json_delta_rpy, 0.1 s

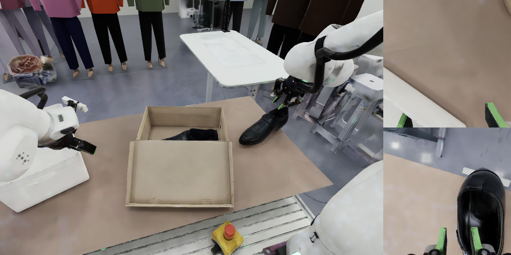R 491 -559 134, 31 8 -95, -91 -26 -33, 32. L 465 227 103, 41 -19 -89, -52 -85 -7, 83. Camera -83 2 617, 72 -22 -66, -28 -96 1

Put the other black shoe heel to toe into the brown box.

{"right": {"position": {"x": 2.4, "y": 0.4, "z": -7.1}, "grip": 0.38}}
